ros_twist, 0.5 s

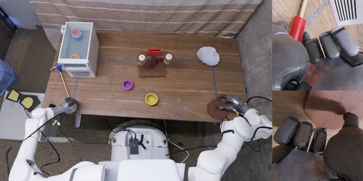R 450 -543 16, -2 44 -90, -92 34 19, 54, tips -54 -133 234, -55 -198 235, -22 -142 136, 2 -144 130, 17 -149 127. L 435 504 16, 68 39 -62, 46 -89 -5, 45, tips -76 142 216, -74 196 217, -40 149 120, -16 154 117, 1 158 112. Camera 50 49 1221, 38 0 -93, 2 -100 1

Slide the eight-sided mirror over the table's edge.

right_twist: {linear: {x: -0.034, y: 0.004, z: 0.000}, angular: {x: 0.01, y: 0.00, z: 0.01}}
right_gripper: {position: 0.053}
right_thumb: {thumb_x: 0.000, thumb_y: 0.000, thumb_z: 0.000}
right_index: {index_x: 0.000, index_y: 0.000, index_z: 0.000}
right_middle: {middle_x: 0.000, middle_y: 0.000, middle_z: 0.000}
right_ring: {ring_x: 0.000, ring_y: 0.000, ring_z: 0.000}
right_little: {little_x: 0.000, little_y: 0.000, little_z: 0.000}
left_twist: {linear: {x: 0.000, y: 0.000, z: 0.000}, angular: {x: 0.00, y: 0.00, z: 0.00}}
left_gripper: {position: 0.048}
left_thumb: {thumb_x: 0.000, thumb_y: 0.000, thumb_z: 0.000}
left_index: {index_x: 0.000, index_y: 0.000, index_z: 0.000}
left_middle: {middle_x: 0.000, middle_y: 0.000, middle_z: 0.000}
left_ring: {ring_x: 0.000, ring_y: 0.000, ring_z: 0.000}
left_little: {little_x: 0.000, little_y: 0.000, little_z: 0.000}
